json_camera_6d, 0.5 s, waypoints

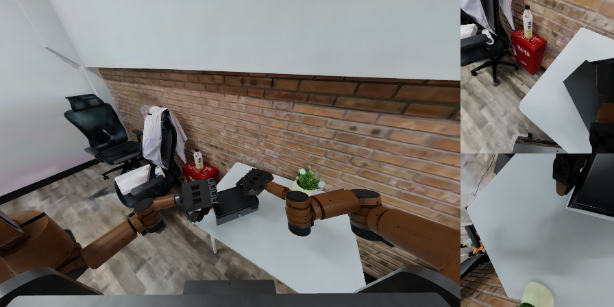R 125 253 738, 23 90 38, -6 41 -91, 113, tips -83 -39 168, -161 -185 130, -129 -201 137, -37 -90 43, -19 -109 35. L -89 268 681, 12 58 81, 65 -66 38, 0, tips -95 88 132, -90 102 132, -44 74 93, -37 90 43, -18 109 36. Base. Camera 717, 0 -82 -57
{"right": {"position": [0.125, 0.253, 0.738], "rotation": [0.971, -0.186, -0.149, -0.062, 0.405, -0.912], "gripper": 0.113, "thumb": [-0.083, -0.039, 0.168], "index": [-0.161, -0.185, 0.130], "middle": [-0.129, -0.201, 0.137], "ring": [-0.037, -0.090, 0.043], "little": [-0.019, -0.109, 0.035]}, "left": {"position": [-0.089, 0.268, 0.681], "rotation": [-0.748, -0.480, 0.458, 0.652, -0.658, 0.376], "gripper": 0.000, "thumb": [-0.095, 0.088, 0.132], "index": [-0.090, 0.102, 0.132], "middle": [-0.044, 0.074, 0.093], "ring": [-0.037, 0.090, 0.043], "little": [-0.018, 0.109, 0.036]}, "base": [0.000, 0.000, 0.000]}

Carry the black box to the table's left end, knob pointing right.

{"right": {"position": [0.117, 0.241, 0.755], "rotation": [0.968, -0.240, -0.071, 0.036, 0.412, -0.910], "gripper": 0.109, "thumb": [-0.083, -0.039, 0.168], "index": [-0.161, -0.185, 0.130], "middle": [-0.129, -0.201, 0.137], "ring": [-0.037, -0.090, 0.043], "little": [-0.019, -0.109, 0.034]}, "left": {"position": [-0.091, 0.268, 0.680], "rotation": [-0.812, -0.433, 0.391, 0.577, -0.697, 0.425], "gripper": 0.000, "thumb": [-0.096, 0.088, 0.133], "index": [-0.090, 0.102, 0.133], "middle": [-0.044, 0.074, 0.093], "ring": [-0.037, 0.091, 0.042], "little": [-0.018, 0.109, 0.036]}, "base": [0.000, 0.000, 0.000]}
